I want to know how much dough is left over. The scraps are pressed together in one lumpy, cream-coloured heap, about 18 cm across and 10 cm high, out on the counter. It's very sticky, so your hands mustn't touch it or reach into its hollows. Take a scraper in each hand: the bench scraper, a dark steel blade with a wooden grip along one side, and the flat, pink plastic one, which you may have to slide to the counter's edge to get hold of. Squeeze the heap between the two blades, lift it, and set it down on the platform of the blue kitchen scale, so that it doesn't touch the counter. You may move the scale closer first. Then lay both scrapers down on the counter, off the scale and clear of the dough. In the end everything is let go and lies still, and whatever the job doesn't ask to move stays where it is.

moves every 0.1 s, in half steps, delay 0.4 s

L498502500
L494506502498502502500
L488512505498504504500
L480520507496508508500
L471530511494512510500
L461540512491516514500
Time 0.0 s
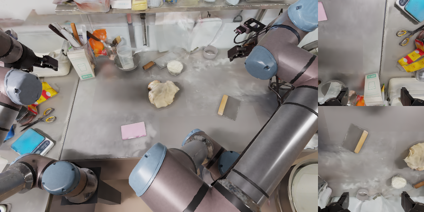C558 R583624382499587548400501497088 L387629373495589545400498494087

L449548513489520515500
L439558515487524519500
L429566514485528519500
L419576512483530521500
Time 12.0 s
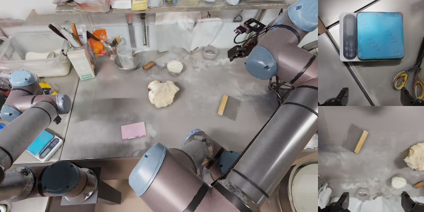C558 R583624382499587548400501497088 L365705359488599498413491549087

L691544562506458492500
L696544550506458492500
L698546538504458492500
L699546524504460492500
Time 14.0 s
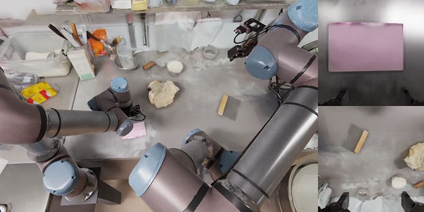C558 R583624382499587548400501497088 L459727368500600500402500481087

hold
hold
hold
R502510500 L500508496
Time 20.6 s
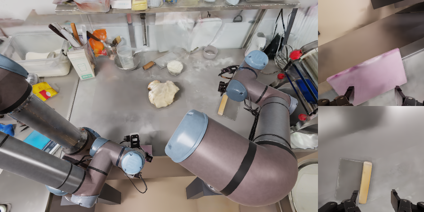C558 R591692383501598517405496530058 L475722318497588547410477537069

R504542500494506500495 L502488460546536534493
R504542500494506500494 L502488458546534536491
R504542500494506500490 L502488458546534538493
R504542500494506502500 L502488458546530540490
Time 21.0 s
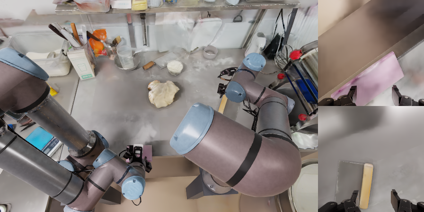C558 R592697383502599515405497532058 L475722314496577564421459545061

R504542500494506502500 L502490460546528542493
R504542500494506502500 L502492464548526544490
R504542500494506500500 L502496468546522544492
R502532500 L501498476536516536494
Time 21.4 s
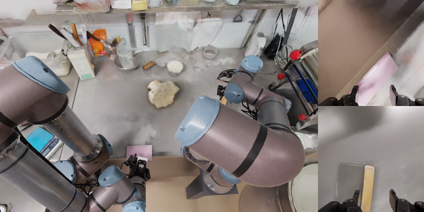C558 R593702383502599512406498534052 L475720309495563578435439545054

R502530500 L501504480532514534493
R502528500496504500500 L501506486530512532494
R502526500 L501508488529512529500
R502526500 L500510492529510529493
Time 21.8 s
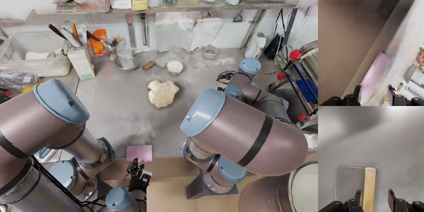C558 R593706383502599510407498537048 L476719305494545589452421538047

R502526500498502500500 L500512494527510529495
R502524500498502500500 L500514496525508527500
R502522500496502500500 L500514498523508525500
R502520500 L500514500521506523495
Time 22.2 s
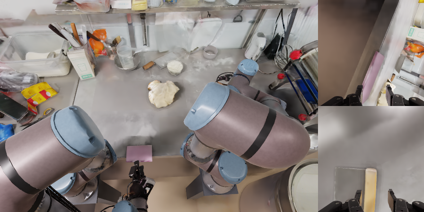C558 R594709383502600509408499538048 L476720303494533594465411529041

R502520500496504500500 L500512500519506521500
R502518500 L500512502517504521500
R502516500 L500510502517504519500
R500514500 L500510502515502517500
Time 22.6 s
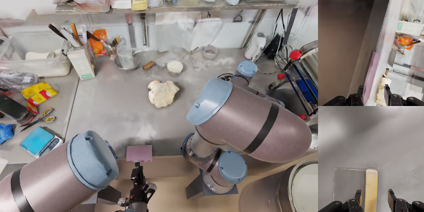C558 R594712383502600508408499539048 L476722302494523597476405521037

R500512498 L500510502513502515500
R500510498 L500508502511502513500
R500510500 L500508500509500512500
R500510500498502500500 L500506500509500510500
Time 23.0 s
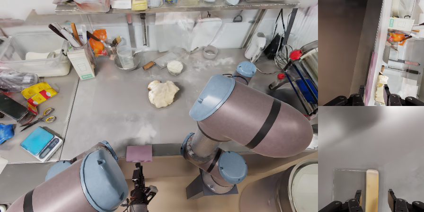C558 R594714383502600507409499540048 L476723303495515599484402514034

R500510500 L500506500509500510500
R500510500 L498506502509500510500
R500510500 L498506502509500510500
R500510500 L498506502509500510500
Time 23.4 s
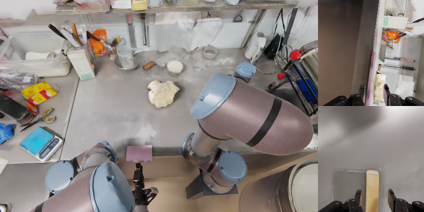C558 R594715383502600506409500541048 L476725303495510599489401510034

R500510500 L500506502509500510500
R500510500 L500506500509500510500
R500510500498502500500 L500508500509500512500
R500508500 L500508500509500510500
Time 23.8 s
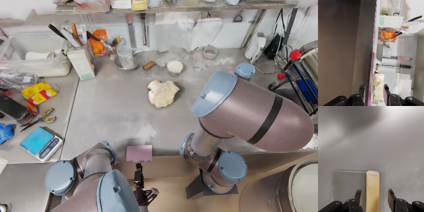C558 R595716383502600506409500541048 L476725303495506600493400506034

R500506500 L500506502508500508500
R500504500 L500504502506500506500
hold
L500500500
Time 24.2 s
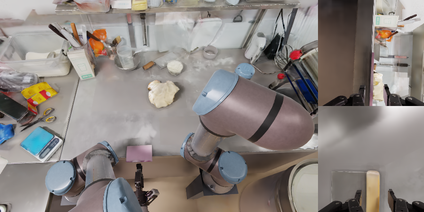C558 R595717383502600505409500542048 L476726303495502600497400502034

hold
hold
hold
hold
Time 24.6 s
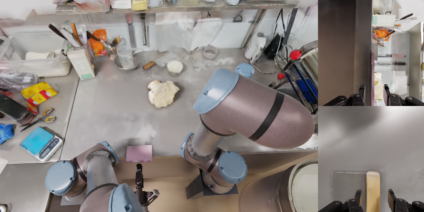C558 R595718383503600505409500542048 L476727303495500600500400500034

R500502498500500500490 L498500502
R500502498500500500490 L498500504
R500504498500500500490 L500500506
R498506496 L500500508
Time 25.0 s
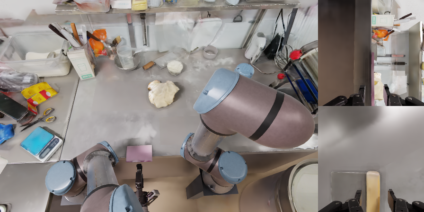C558 R595718383503600505409500542048 L476727303495499600500400499034

R498508496 L499500510
R498508496 L499500510
R500508496 L499500510
R500506496 L500500508
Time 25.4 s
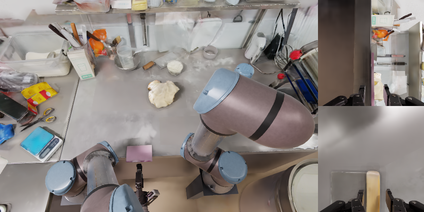C558 R595718383503600505409500542038 L476727303494499600500400499034

R500506496 L502500508
R500506496 L502500508
R500508496 L502500508
R500508496 L500500508
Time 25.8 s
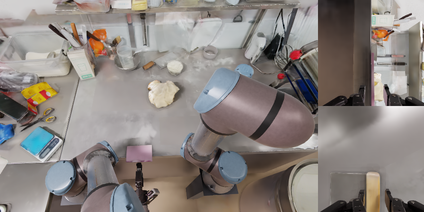C558 R594719383503600505409500542038 L476727304494499600500400499034

R500508496 L500500508
R500508496 L500500508
R500506498 L500500508
R500506498 L502500508
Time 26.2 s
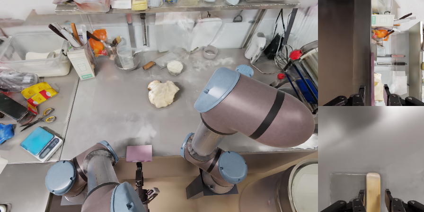C558 R594719383503600505409500542038 L476727305494499600500400499034

R500506498 L501500510
R500508498 L501500510
R500508498 L499500510
R500508498 L500500508
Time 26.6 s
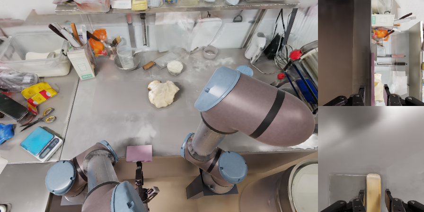C558 R594720382503600505409500542038 L476727306494499600500400499034

R500508498 L500500508
R500508498 L500500508
R500508498 L500500508
R500506498 L500500508
